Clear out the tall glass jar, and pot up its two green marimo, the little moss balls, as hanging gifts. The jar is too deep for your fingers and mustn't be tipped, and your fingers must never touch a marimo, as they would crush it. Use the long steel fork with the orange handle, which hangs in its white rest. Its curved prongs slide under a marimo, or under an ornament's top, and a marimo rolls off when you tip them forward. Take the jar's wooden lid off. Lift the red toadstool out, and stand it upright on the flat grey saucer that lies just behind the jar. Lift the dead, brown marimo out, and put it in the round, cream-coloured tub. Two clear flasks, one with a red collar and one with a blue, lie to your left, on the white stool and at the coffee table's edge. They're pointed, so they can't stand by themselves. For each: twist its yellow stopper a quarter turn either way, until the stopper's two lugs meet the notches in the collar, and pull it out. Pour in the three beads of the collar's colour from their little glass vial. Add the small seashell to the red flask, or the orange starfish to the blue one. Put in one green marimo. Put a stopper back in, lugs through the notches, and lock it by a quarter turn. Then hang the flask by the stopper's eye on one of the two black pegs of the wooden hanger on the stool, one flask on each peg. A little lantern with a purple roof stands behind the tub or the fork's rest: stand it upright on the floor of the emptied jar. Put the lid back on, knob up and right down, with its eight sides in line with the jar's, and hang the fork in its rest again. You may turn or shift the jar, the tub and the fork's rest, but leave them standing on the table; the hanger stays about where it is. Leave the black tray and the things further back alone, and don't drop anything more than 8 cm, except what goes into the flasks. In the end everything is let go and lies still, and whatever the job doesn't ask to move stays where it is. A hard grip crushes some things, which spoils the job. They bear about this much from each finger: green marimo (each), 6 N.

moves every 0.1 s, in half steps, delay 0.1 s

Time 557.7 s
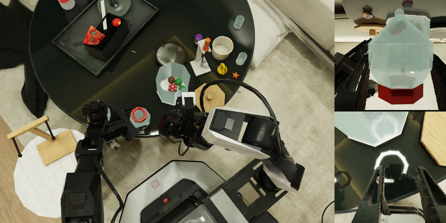C574 R521735322496575566600503503033 L484727314565558549439501579066

R479512492498508499500
R476512492498508499500
R478510493500506497500
R480510493500504497500
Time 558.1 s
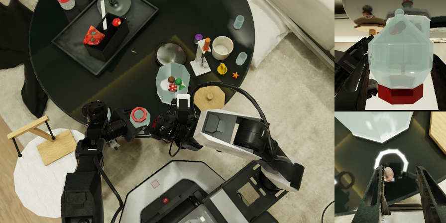C574 R518737321500576565600502497033 L484727314565558549439501579066

R482508494498504499500
R482508494498504499500
R482508494500504497500
R488506496
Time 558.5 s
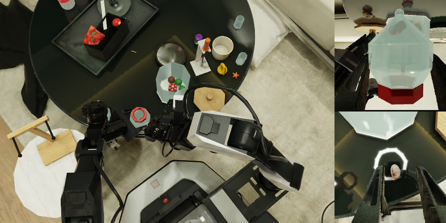C574 R515738320503576564600501493033 L484727314565558549439501579066

R492504497
hold
hold
hold
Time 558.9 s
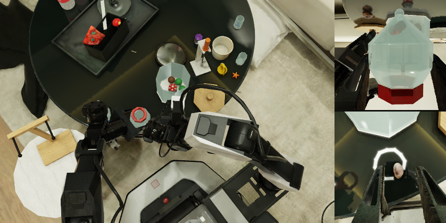C574 R514739319504576564600500493033 L484727314565558549439501579066

hold
hold
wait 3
R504526505500488503500
R507552508500478503500
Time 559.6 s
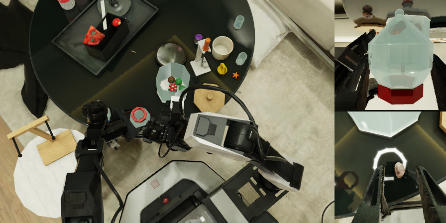C574 R513739319502576565600501495033 L484727314565558549439501579066

R518556503498486499500
R517546500498496496500
R507526500
R504516501
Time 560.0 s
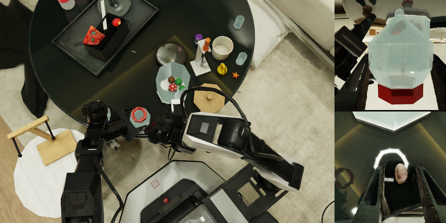C574 R514747320497576565600501503033 L484727314565558549439501579066

R504508501498500499475
R504506501498500499475
R504502501498500499486
R503502500498500499495
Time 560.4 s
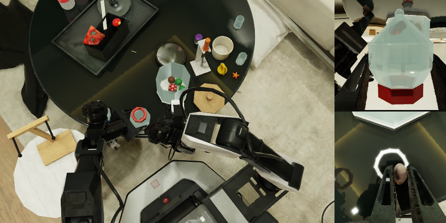C574 R514748320497576565600501503013 L484727314565558549439501579066

R503502500498500499495
R503502500500500500495
R498454499498496499490
R496408499498492499490
